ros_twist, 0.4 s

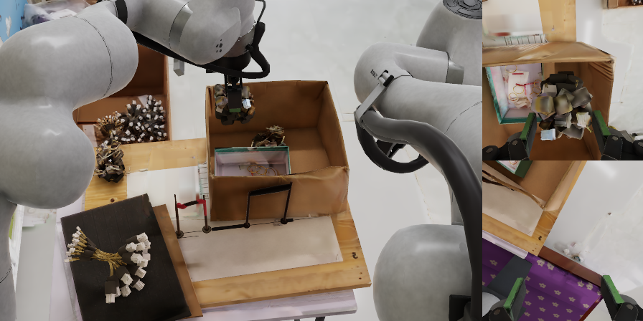R 444 -346 266, 1 5 -100, 61 -79 -4, 85. L 639 -43 215, 9 -2 -100, 99 6 9, 66. Camera -183 -49 1120, 58 -1 -81, -1 -100 0

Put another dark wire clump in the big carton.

right_twist: {linear: {x: -0.071, y: -0.101, z: 0.025}, angular: {x: -0.03, y: 0.01, z: -0.36}}
right_gripper: {position: 0.085}
left_twist: {linear: {x: 0.003, y: 0.007, z: -0.121}, angular: {x: -0.02, y: 0.00, z: 0.00}}
left_gripper: {position: 0.026}
